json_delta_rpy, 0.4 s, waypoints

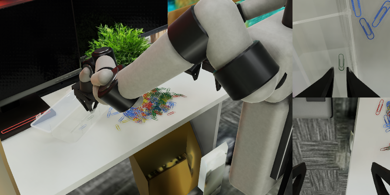R 297 -178 144, -3 1 -100, 100 0 -3, 89. L 559 104 41, 9 -1 -100, -99 -14 -8, 17. Camera -270 646 773, 59 -57 -58, -70 -72 0

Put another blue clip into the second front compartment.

{"left": {"position": {"x": -3.5, "y": -6.5, "z": 33.8}, "rotation": {"roll": 0.5, "pitch": 0.6, "yaw": -4.2}, "grip": 0.22}}
